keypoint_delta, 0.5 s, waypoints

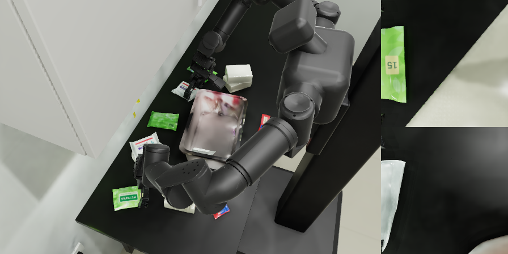R 16 1157 1062, -18 97 13, -60 0 -80, 99. L -191 1151 529, -27 96 -5, 16 0 -99, 108. Camera 1167, 1 80 60, 100 -1 0

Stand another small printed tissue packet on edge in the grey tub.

R500500500473500463527500536 L500500500499500504501500495
